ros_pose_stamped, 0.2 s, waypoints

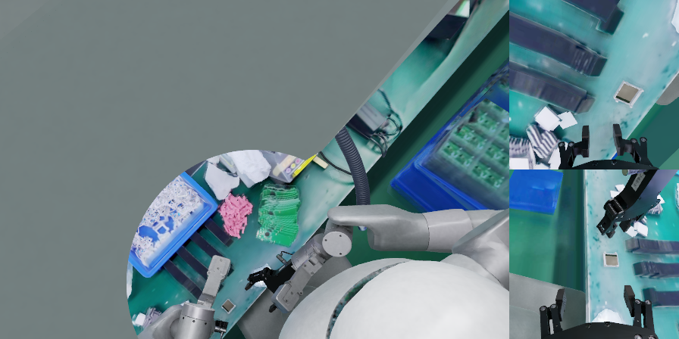R 127 96 56, -9 80 -59, 95 25 20, 71. L 148 236 32, -4 3 -100, -73 -68 1, 29. Camera 184 81 1032, 21 -14 -97, -55 -83 0
right_pose: {position: {x: 0.1271, y: 0.0965, z: 0.0560}, orientation: {x: -0.507, y: -0.733, z: -0.342, w: 0.298}}
right_gripper: {position: 0.0706}
left_pose: {position: {x: 0.1478, y: 0.2364, z: 0.0317}, orientation: {x: -0.917, y: 0.398, z: 0.026, w: 0.006}}
left_gripper: {position: 0.0292}

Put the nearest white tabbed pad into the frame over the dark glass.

right_pose: {position: {x: 0.1267, y: 0.0955, z: 0.0574}, orientation: {x: -0.506, y: -0.733, z: -0.342, w: 0.299}}
left_pose: {position: {x: 0.1564, y: 0.2498, z: 0.0307}, orientation: {x: -0.943, y: 0.330, z: 0.032, w: 0.006}}
left_gripper: {position: 0.0279}
